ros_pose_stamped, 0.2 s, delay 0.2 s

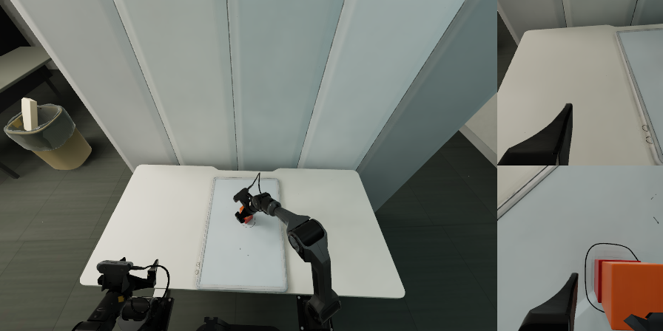R 400 -43 93, 28 29 -92, 70 -71 -1, 99. L 113 304 289, 84 1 -55, -4 -100 -8, 100. Camera -74 -52 1000, 65 0 -76, -1 -100 0
right_pose: {position: {x: 0.3997, y: -0.0428, z: 0.0933}, orientation: {x: -0.906, y: -0.371, z: -0.186, w: 0.083}}
right_gripper: {position: 0.0986}
left_pose: {position: {x: 0.1129, y: 0.3043, z: 0.2886}, orientation: {x: -0.878, y: 0.039, z: -0.476, w: 0.024}}
left_gripper: {position: 0.0998}

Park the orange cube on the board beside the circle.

right_pose: {position: {x: 0.3991, y: -0.0430, z: 0.0931}, orientation: {x: -0.906, y: -0.371, z: -0.185, w: 0.083}}
right_gripper: {position: 0.0590}
left_pose: {position: {x: 0.1130, y: 0.3042, z: 0.2886}, orientation: {x: -0.878, y: 0.039, z: -0.476, w: 0.024}}
